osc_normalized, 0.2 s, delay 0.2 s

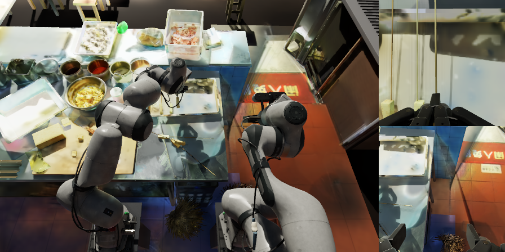R 350 -356 397, 48 0 -88, 4 -100 3, 89. L 721 10 95, 22 4 -98, 8 -100 -2, 2. Camera -184 -33 1255, 50 -2 -86, 0 -100 3

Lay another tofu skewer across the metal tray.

[0.000, 0.000, 0.000, 0.000, 0.000, 0.000, -0.99, 0.011, 0.002, -0.044, 0.000, 0.000, 0.000, 0.96]
